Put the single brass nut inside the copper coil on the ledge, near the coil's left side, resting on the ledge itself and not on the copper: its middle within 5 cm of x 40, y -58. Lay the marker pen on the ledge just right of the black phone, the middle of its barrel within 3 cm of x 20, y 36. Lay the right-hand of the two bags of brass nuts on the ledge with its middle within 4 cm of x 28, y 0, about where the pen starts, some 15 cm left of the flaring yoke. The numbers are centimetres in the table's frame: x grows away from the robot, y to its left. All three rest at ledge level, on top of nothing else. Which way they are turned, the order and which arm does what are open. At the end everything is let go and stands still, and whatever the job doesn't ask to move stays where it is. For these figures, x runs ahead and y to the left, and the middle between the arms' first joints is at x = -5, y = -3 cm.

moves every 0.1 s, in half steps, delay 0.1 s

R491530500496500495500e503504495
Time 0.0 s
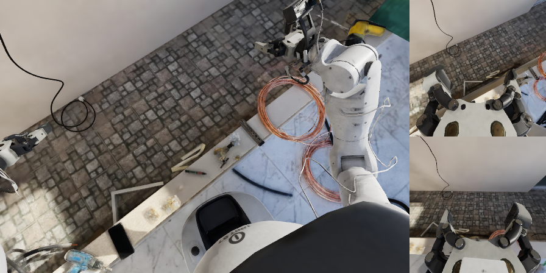C574 R547620366437528572575498566121e616657270 L390617288483558579598500521120e408623173

R474616493485498485500e510514476
R455732474471496474500e520528452
R450834431458492460500e530534430
R470726440472492472500e520520452
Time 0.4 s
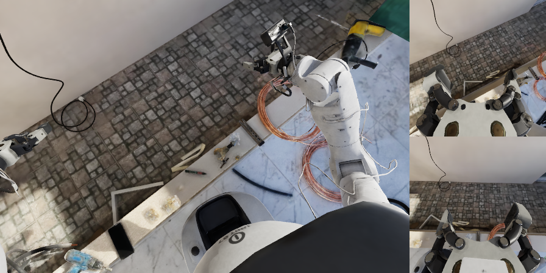C574 R539665359442552563572497569121e619660261 L390617288483558579598500521120e408623173

R485746400468490470500e527518444
R500816335464486461500e535518424
R500750356466486469500e527514440
R520716332469484473500e527506444
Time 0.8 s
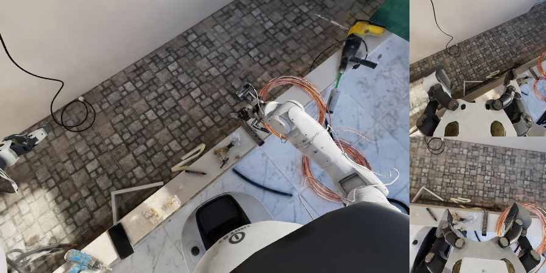C574 R538711336451574546566498575121e624663251 L390617288483558579598500521120e408623173

R534722295473482470500e531502435
R529672330474486477500e521502450
R528612364481488485500e517498464
R522576401488490489500e514498473
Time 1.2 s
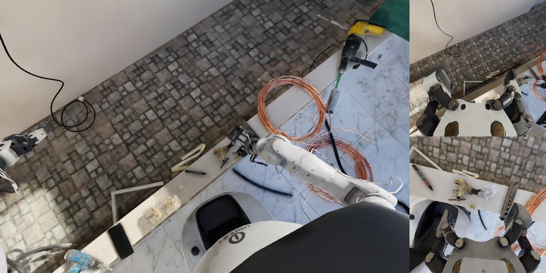C574 R543741307458585532559498581121e628664242 L390617288483558579598500521120e408623173

R517556423488492492500e507498481
R504512484
hold
hold
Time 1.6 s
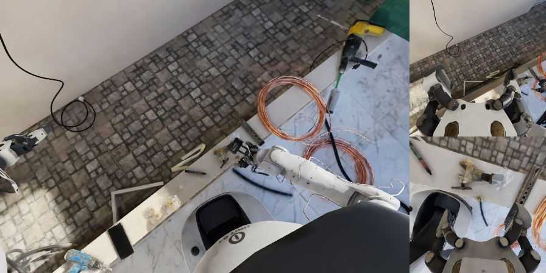C574 R545748298460588526556501583121e630664239 L390617288483558579598500521120e408623173

hold
R502512501500500500460
R502524501500500500460
R500544500498500499460
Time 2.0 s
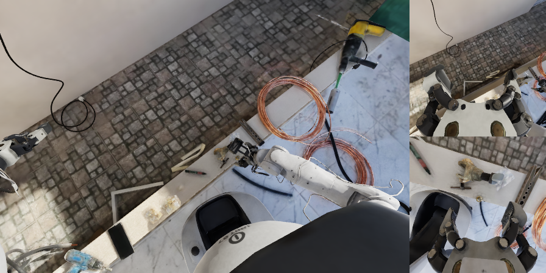C574 R546751298460588526556500583089e628664239 L390617288483558579598500521120e408623173

R497556501500500500460
R499556502500502500467
R499548502500500500482
R498538504500500500495
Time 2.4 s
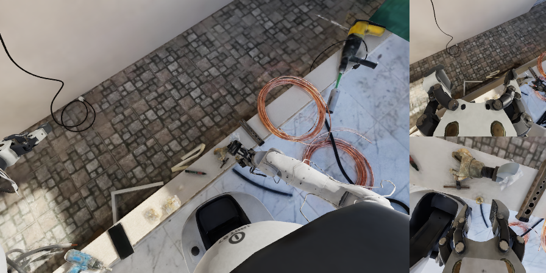C574 R546762298460588526556501583045e625667239 L390617288483558579598500521120e408623173

R499532502
R497526501
R497522501
R496516503
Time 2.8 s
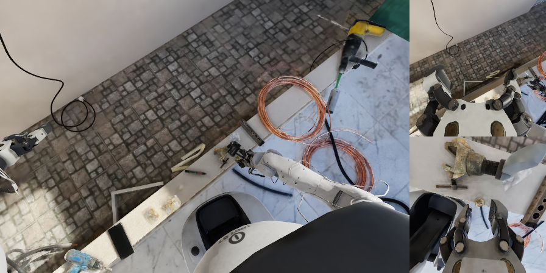C574 R546767298461588526556501583044e621669239 L390617288483558579598500521120e408623173

R496514503
R496514503
R499514502
R499512502
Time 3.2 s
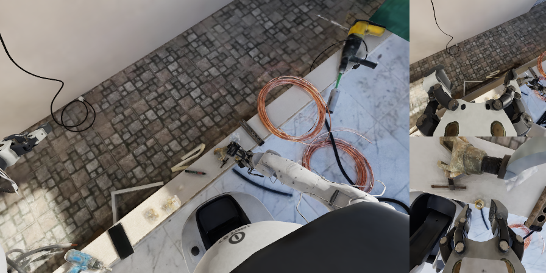C574 R546771298461588526556501583044e620670239 L390617288483558579598500521120e408623173

R496512503
R495508502500500500460
R497502501500500500460
R497498501500500500470
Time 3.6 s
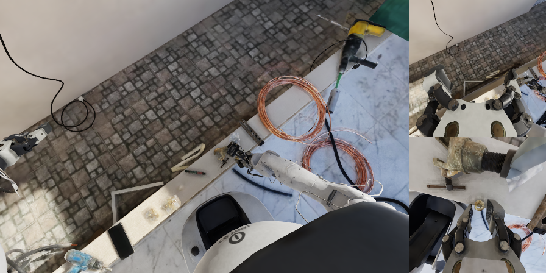C574 R546772298461588526556501583021e619670239 L390617288483558579598500521120e408623173

R499498502500500500480
R499498502500500500480
R499498502500500500480
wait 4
R501488503
R503476504
R509448509502504501490
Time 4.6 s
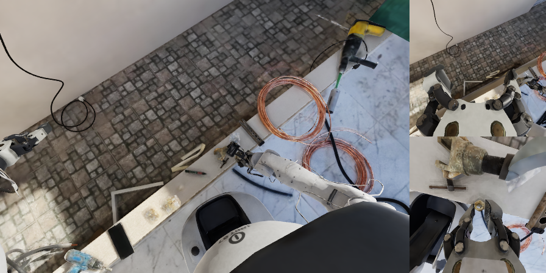C574 R545770299461588526556501583021e621669239 L390617288483558579598500521120e408623173

R517426511500508500490
R523408521500520500490
R531398527502532501490
R535412532502534501490
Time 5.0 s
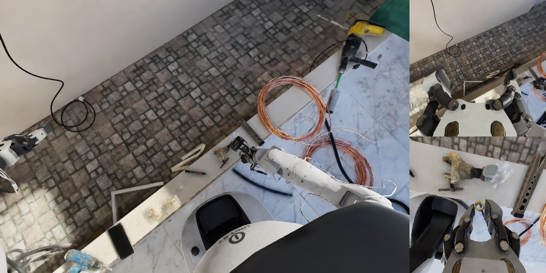C574 R551750304466588533570501571021e628665238 L390617288483558579598500521120e408623173

R537430533502532501490
R542448536500530500490
R545458539500530500490
R551470545500530500490
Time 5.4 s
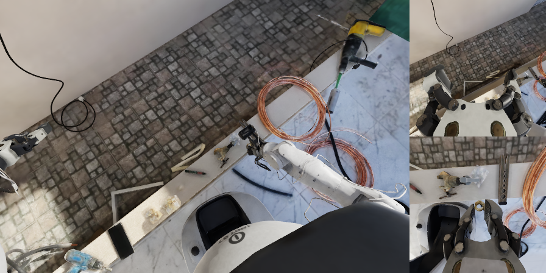C574 R558740311473588539583501556021e631663236 L390617288483558579598500521120e408623173

R550476546500530500490
R556484549501530498490
R556490549502530501490
R555494551502530501490
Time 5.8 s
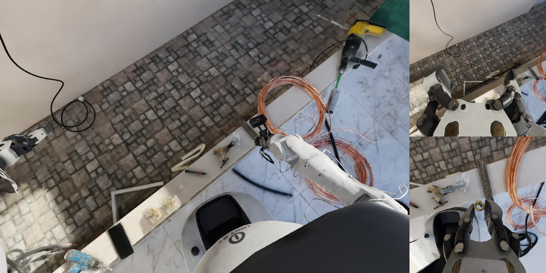C574 R569737320482588543593500537021e631663236 L390617288483558579598500521120e408623173

R555498551500530500490
R553498550500528500490
R554498553500526500490
R555500551500524500490
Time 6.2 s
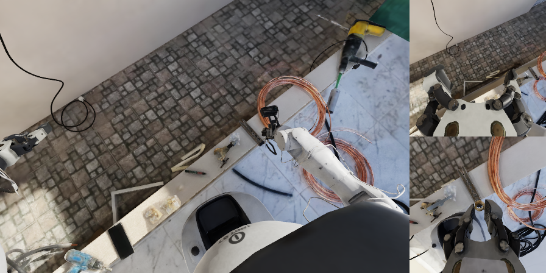C574 R581736331492588546599500517021e629664239 L390617288483558579598500521120e408623173

R555502551502522501490
R553508550500516500490
R553512550500510500490
R553518550
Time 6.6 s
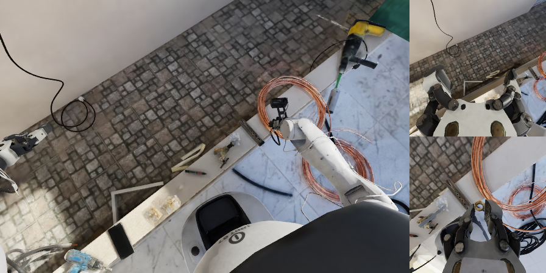C574 R590738339496588546600501508021e627664242 L390617288483558579598500521120e408623173

R554524548
R549534544
R547542540
R540552532
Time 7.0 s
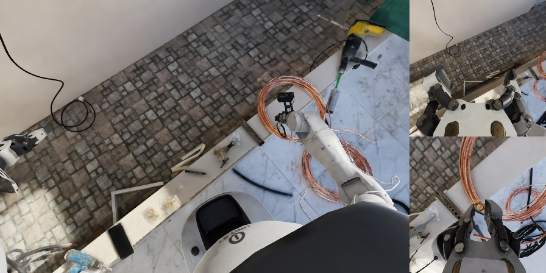C574 R600744349496588547600500507021e624665248 L390617288483558579598500521120e408623173

R532560526
R524562519
R519562515
R513556509
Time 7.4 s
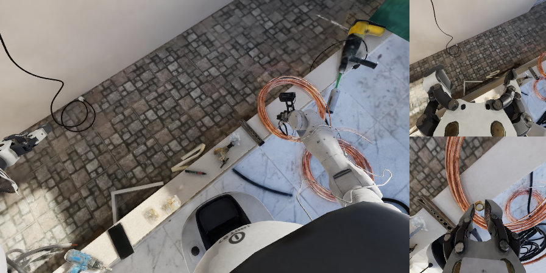C574 R606758353496588547600500507021e618666254 L390617288483558579598500521120e408623173

R508548506
R504538505
R504534502
R502528501
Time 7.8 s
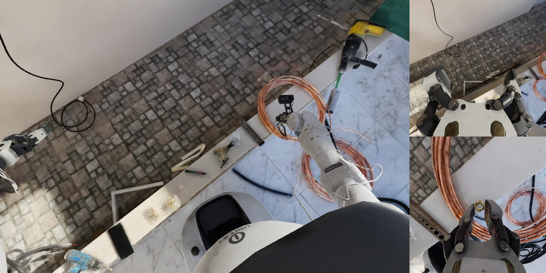C574 R608765355497588547600500507021e613666258 L390617288483558579598500521120e408623173

R502524501
R501518503
R499516502
R497516501
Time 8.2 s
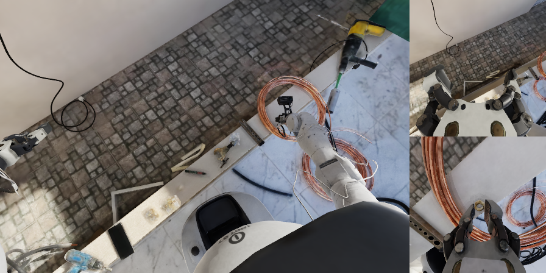C574 R608768355497588547600500506021e609666262 L390617288483558579598500521120e408623173

R500516500
R500516500
R500516500
R498510499
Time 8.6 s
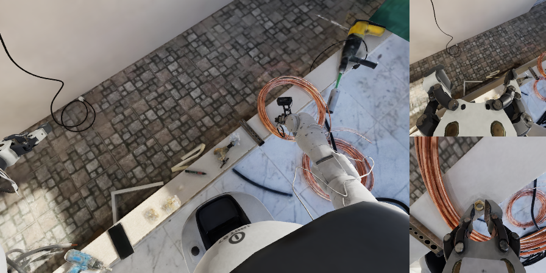C574 R608771355497588547600500506021e606665265 L390617288483558579598500521120e408623173

R498504499
hold
R496502498
R496502498
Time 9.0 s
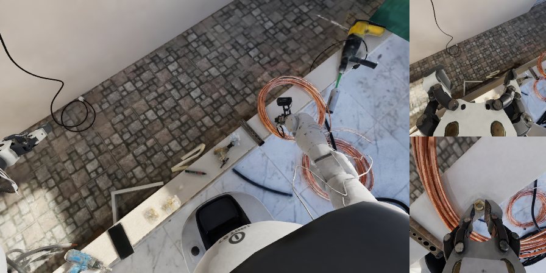C574 R608772355497588547600500506021e605665266 L390617288483558579598500521120e408623173

R497502496
hold
hold
hold
hold
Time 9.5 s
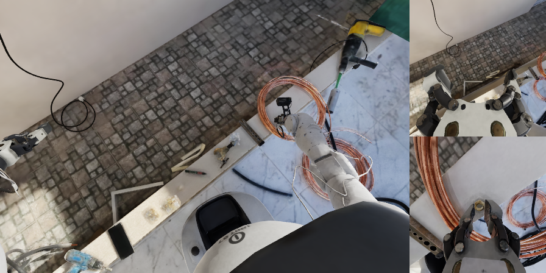C574 R608772355497588547600500507021e605665265 L390617288483558579598500521120e408623173

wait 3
R500500500500500500517
R500500500500500500517
R500500500500500500513
R500498500
R500488500
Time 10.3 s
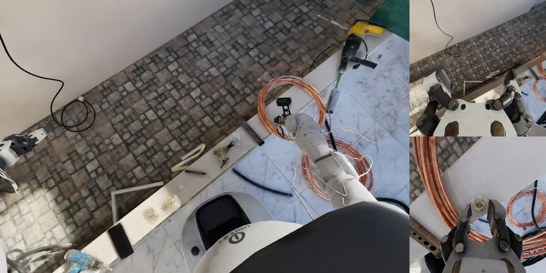C574 R608772355497588547600500507036e607665264 L390617288483558579598500521120e408623173

R502478501
R504448502
R502426501
R501400503503498499540
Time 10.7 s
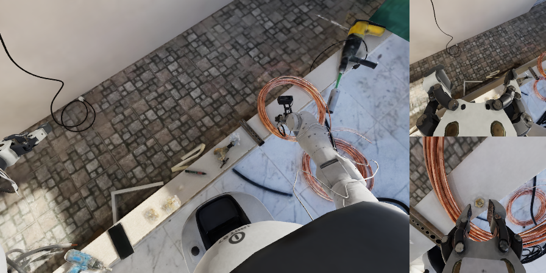C574 R608762355497589546600500506036e614665259 L390617288483558579598500521120e408623173

R502390501502498501540
R501390503502498501540
R501398503503498499540
R499424502503498499540
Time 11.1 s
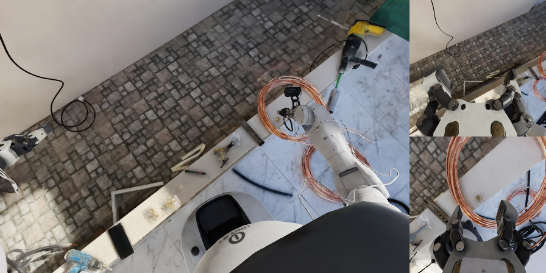C574 R608741355496588547600501506096e625662253 L390617288483558579598500521120e408623173

R499446502501498498524
R501476498500498500509
R502490501
hold
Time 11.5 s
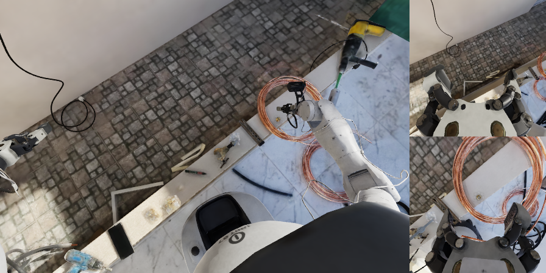C574 R608735355496588547600501507119e628660252 L390617288483558579598500521120e408623173

hold
hold
L502510505499502502500e501504503
L502540522495504504500e504512513
L511588544489510508500e509524527
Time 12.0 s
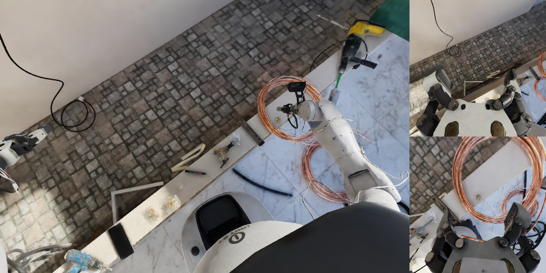C574 R608734355496588547600501507119e629660251 L390619289483559579598503520120e409625175

L527634561481518510500e515534541
L549674571475524514500e522544552
L577706574472534519500e530552559
L612732567467546524500e539558563
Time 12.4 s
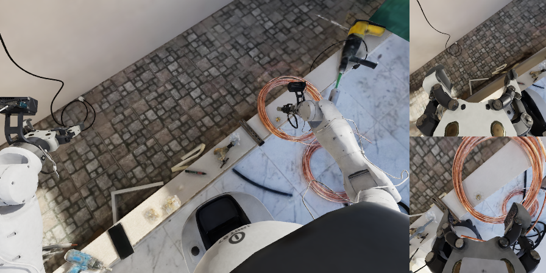C574 R608734355496588547600501507119e629660251 L398651303487568572599517501120e414633184

L647750551464556526500e551560567
L681754529464566526500e559558569
L703750499461574527500e567556566
L713738467461580527500e575552564
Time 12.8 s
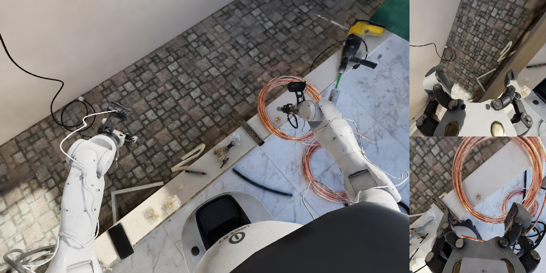C574 R608734355496588547600501507119e629660251 L437707310502585553577532445120e427645199

L712716439462586525500e579548557
L695692414464586526500e580540550
L671662401467582525500e576532544
L639630397469574525500e574526536
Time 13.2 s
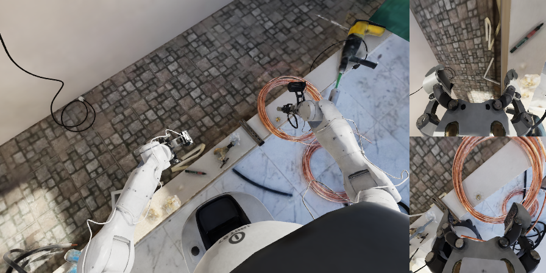C574 R608734355496588547600501507119e629660251 L474744293509596526524523406120e441653209

L605600406475564523500e566520530
L576574422479554518500e554516521
L548552442484540514500e542510515
L526530464491522509500e525506508
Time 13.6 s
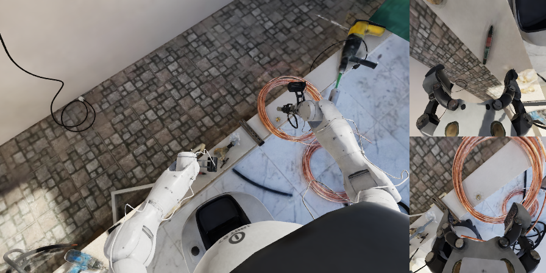C574 R608734355496588547600501507119e629660251 L488757280504599511489511401120e450656213

L510512485497508505500e510502503
L502502496
hold
hold
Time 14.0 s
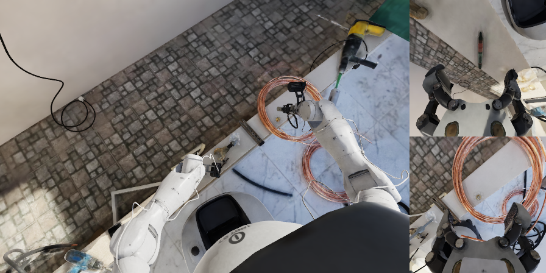C574 R608734355496588547600501507119e629660251 L489758278502600510486510402120e453656214

hold
L501510498499500497460
L501522498499500497460
L498532499499500497460
